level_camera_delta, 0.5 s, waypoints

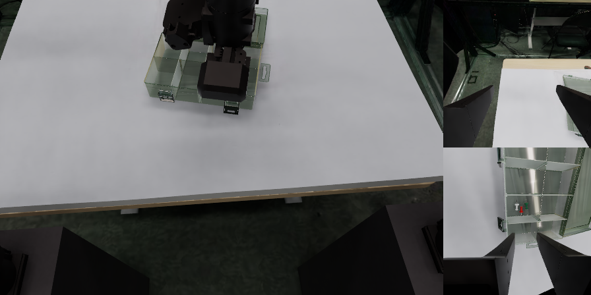R 17 363 352, 4 98 21, 14 -21 97, 30. L -326 165 403, -6 62 78, 100 0 7, 86. Camera 454, 0 87 49, 100 0 0

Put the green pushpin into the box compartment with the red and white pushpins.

R547467461500500500499 L500500500500500500500
